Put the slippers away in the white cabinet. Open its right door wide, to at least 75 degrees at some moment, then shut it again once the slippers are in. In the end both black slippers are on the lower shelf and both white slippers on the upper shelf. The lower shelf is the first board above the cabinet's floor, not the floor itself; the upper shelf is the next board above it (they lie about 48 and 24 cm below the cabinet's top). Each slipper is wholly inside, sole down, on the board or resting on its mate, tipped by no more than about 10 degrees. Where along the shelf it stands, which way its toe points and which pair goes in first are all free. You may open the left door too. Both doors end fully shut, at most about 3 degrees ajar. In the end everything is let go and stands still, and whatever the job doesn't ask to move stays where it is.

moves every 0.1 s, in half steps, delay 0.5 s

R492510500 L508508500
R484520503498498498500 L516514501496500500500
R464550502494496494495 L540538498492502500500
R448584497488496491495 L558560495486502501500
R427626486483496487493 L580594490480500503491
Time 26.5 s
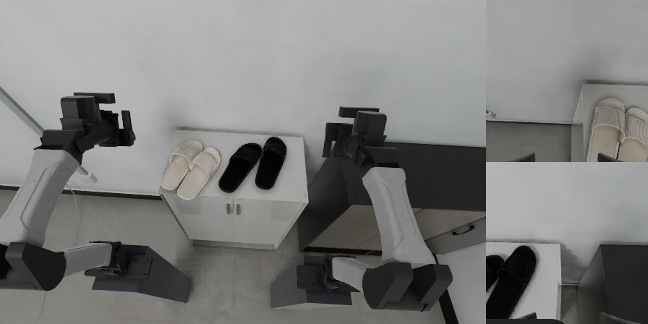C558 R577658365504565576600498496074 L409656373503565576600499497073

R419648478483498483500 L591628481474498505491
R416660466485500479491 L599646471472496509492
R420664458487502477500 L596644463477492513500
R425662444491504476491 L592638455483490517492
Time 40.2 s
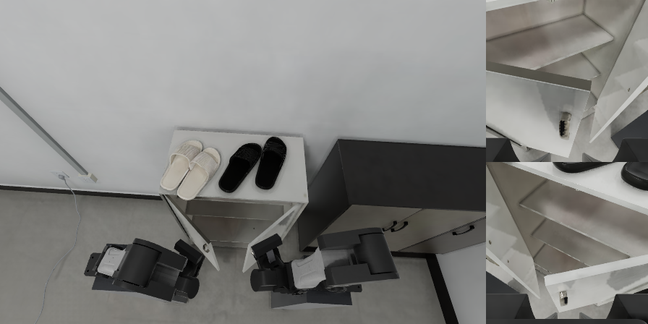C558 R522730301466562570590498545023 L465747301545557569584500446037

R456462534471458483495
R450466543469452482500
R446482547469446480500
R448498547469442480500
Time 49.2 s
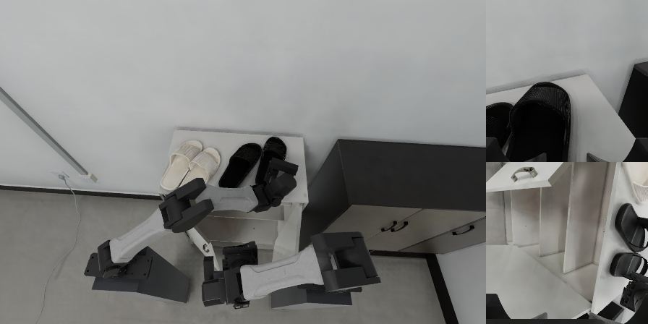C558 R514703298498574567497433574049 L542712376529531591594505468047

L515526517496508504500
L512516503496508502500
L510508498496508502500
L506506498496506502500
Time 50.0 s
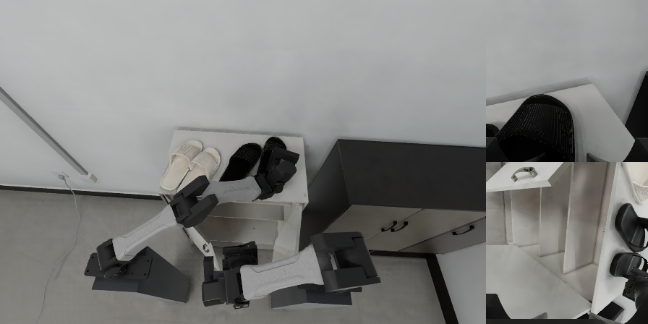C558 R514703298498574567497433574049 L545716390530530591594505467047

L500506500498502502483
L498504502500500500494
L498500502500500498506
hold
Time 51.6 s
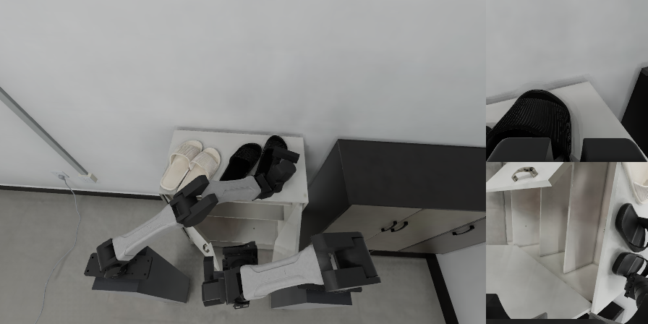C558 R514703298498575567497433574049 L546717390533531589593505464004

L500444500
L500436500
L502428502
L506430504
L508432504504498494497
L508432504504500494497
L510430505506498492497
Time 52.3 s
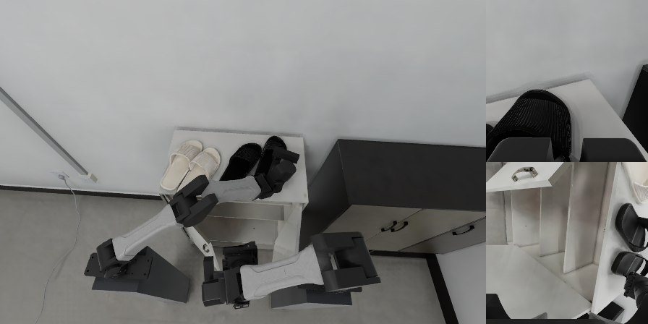C558 R514703298498575567497433574049 L546717390532533589593506464003

L510430505506498492497
L510430505506500492497
L510432505505498490497
L512438505505500490497
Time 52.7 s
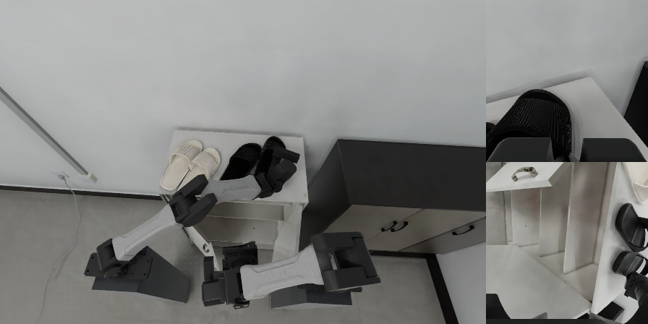C558 R514703298498575567496433574049 L545717389531534589593508464003

L512446505505500490497
L508460506506498492497
L504480502
hold
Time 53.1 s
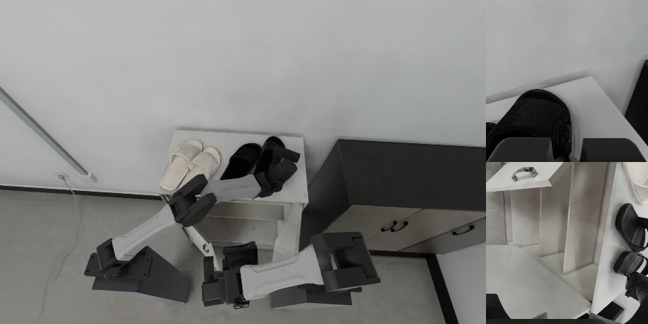C558 R514703298498575567496433574049 L545716389531535588593509464003

L500510500
L500510500
L500510500
L500510500
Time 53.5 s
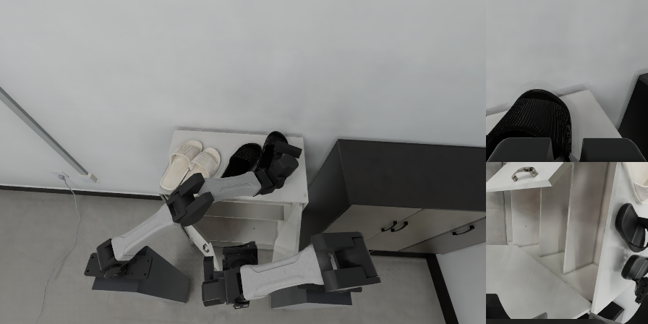C558 R514703298498575567496433574049 L546709390532532589593506464003

L500510500
L500512498
L500512498
L498512500
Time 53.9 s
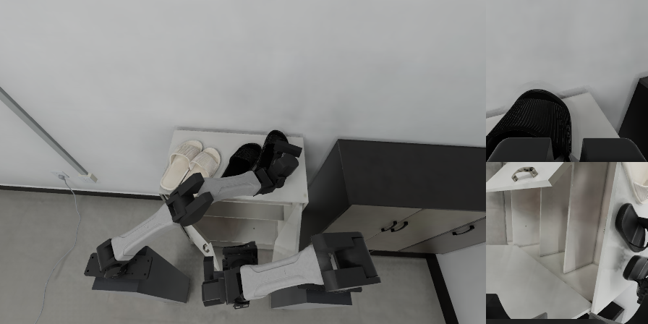C558 R514703298498575567496433574049 L546708390532531590594505465003

L498512500
L498500498
L500488498
L502466496498502502497
L502444494
L514434467492512500497
L527426445488522499497
L545408402474538493497
L557400363463552490497
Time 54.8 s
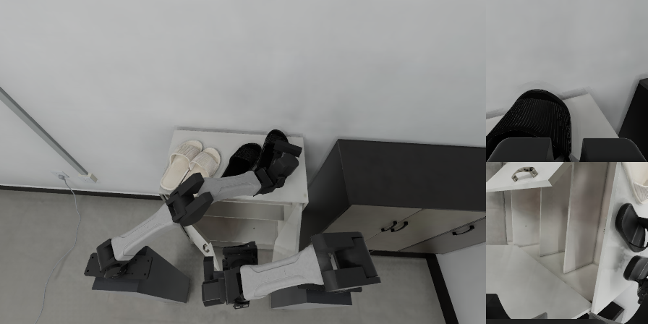C558 R514703298498575567496433574049 L546707390531531590594505465003

L556402333451558484497
L545416318441562483497
L523446311431558485497
L505470310423556490497
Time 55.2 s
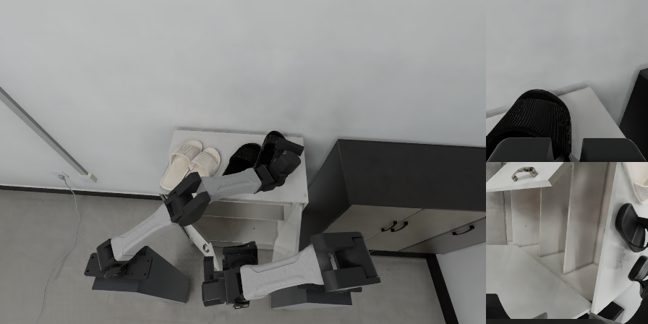C558 R514703298498575567496433574049 L545705387532539586592510462003

L483492309418548496497
L470500307412544500497
L462512330416532504497
L459520354422522506497
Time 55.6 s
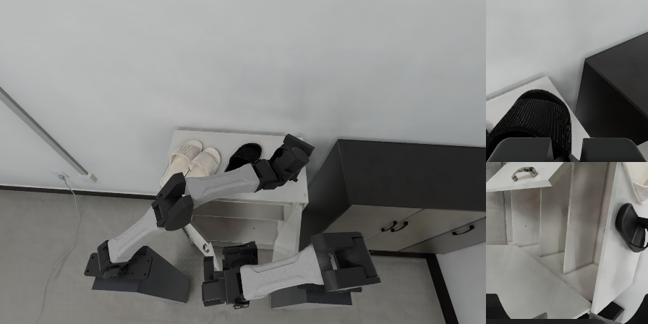C558 R514703298498575567496433574049 L551688364554554565579495439003

L448548388429508516497
L440572415433498525497
L429606443440486535497
L424636468444476541497
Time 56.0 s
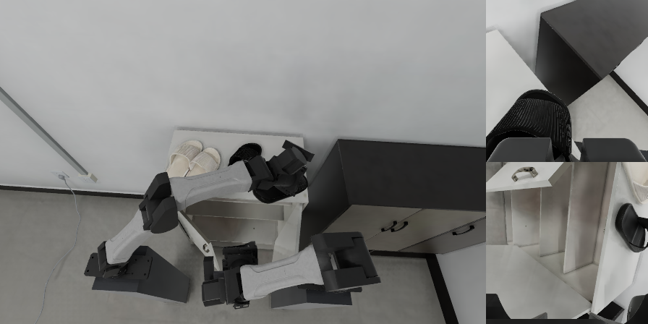C558 R514703298498575567496433574049 L548686340563572529566470431003

L414670492454464550497
L406696505461454560497
L406690507479450563497
L412670508497448560497
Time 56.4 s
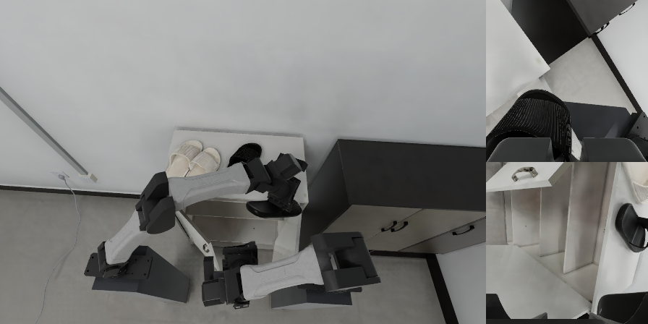C558 R514703298498575567496433574049 L542692325558581502566454440003

L424628512521444555497
L431602513537442552497
L438578503542446546497
L440568493544452542497
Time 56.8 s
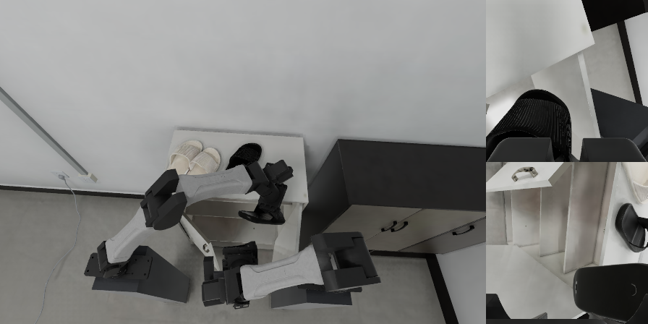C558 R514703298498575567496433574049 L533711326542591496583460461003

L442560493534462534497
L444554497525470527497
L448552501515478521497
L450550496505486520497
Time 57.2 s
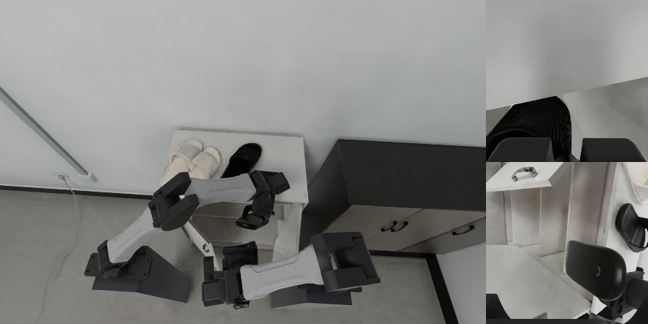C558 R514703298498575567496433574049 L526725330521597515597482482003

L456546492501492518497
L459546488497496518497
L459546484495498518497
L459546484495498518497
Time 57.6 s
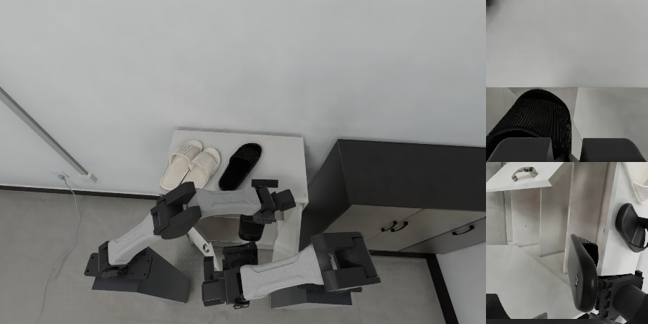C558 R514703298498575567496433574049 L524727329508593535600493496003

L465542484495498514497
L475530487496500510497
L490512493
L500498496
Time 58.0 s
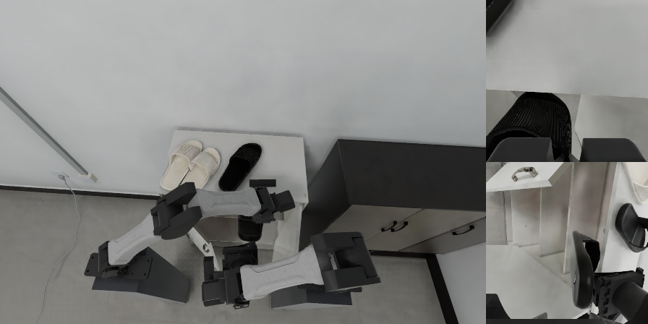C558 R514703298498575567496433574049 L523727331505592539600494500003

L504496498
L504496500
L502496500
L502496500
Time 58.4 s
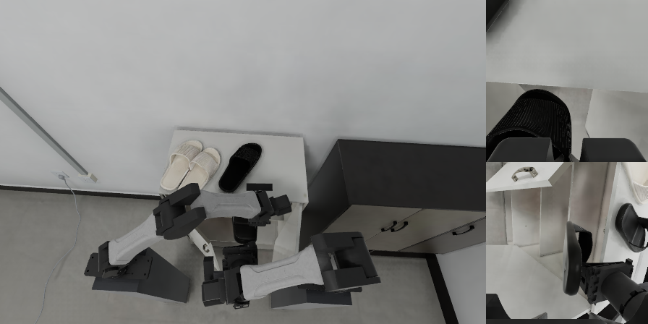C558 R514703298498575567496433574049 L518733329498593537600502501003

L502496500
L502496502
L502496500
L502496500
L502496500
R498506504500500502500 L502496502
R498510508500502504500 L502496500
R499522518500506508500 L502496500
R503534528500508508500 L502496502
R512548545502508504494 L502496500
R519554553502506498494 L502496500
R521552551504502492494 L502496502
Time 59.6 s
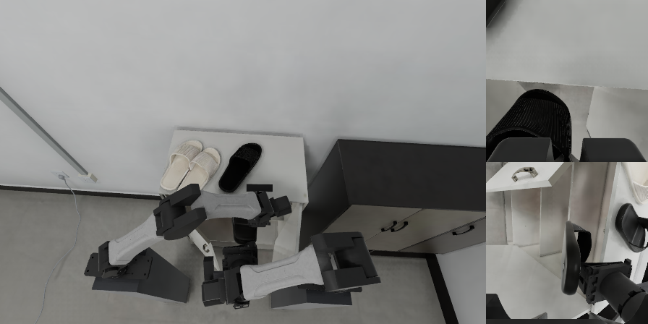C558 R513703298498575567497433575049 L518733329498593537600502501003

R522546547504500490500 L502496500
R522536537503498488500 L502496500
R523526529501498488500 L502496500
R521516519502498490500 L502496500
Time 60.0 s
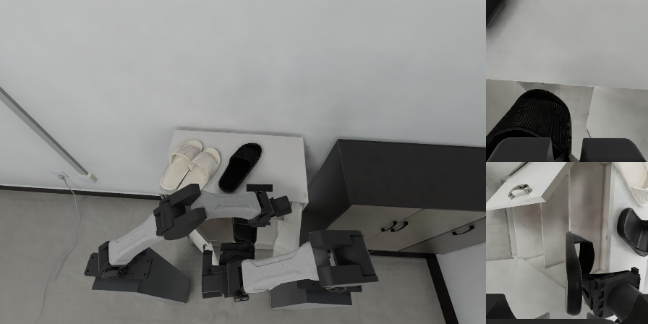C558 R510708301493575566508435575042 L518733329498593537600502501003

R519510511502498492500 L502496500
R518508507502498492500
R518508507502498492500
R518508507502498494500
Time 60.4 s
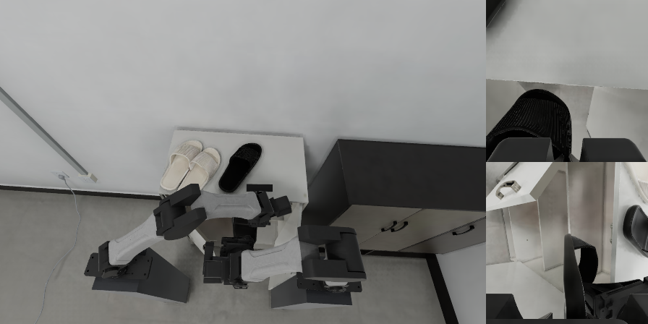C558 R510715308494575566509434575037 L518733329498593537600502501003

R518508507502500494500
R516506505502500494493
R508502504502500496493
R506500504
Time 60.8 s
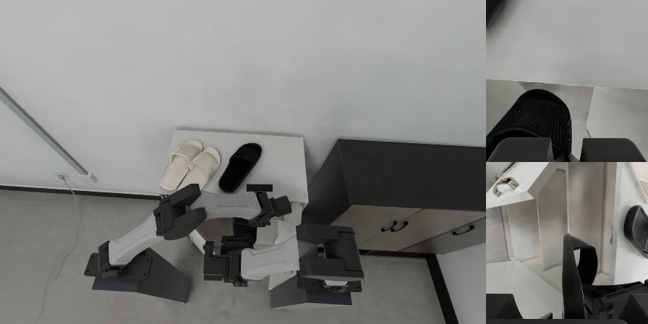C558 R510716309494575566508434575037 L518733329498593537600502501003

R504500502
hold
hold
hold
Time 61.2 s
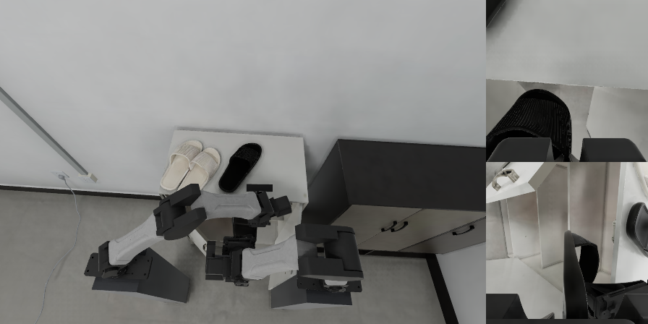C558 R512717309495575566506434575030 L518733329498593537600502501003

R500500500500500500469
R500500500500500500469
R500500500500500500485
R500498500500500500491
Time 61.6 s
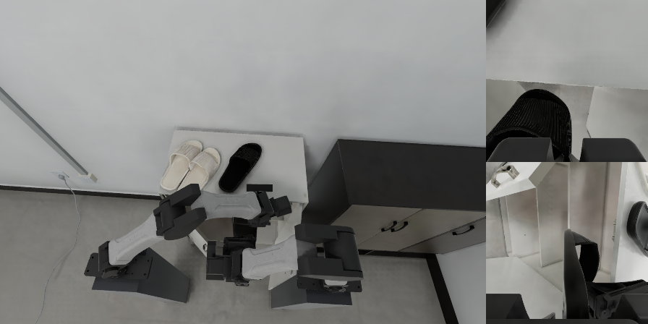C558 R512717309496574567505434575030 L518733329498593537600502501003

R500498502500500500491
R500498502500500502491
hold
hold
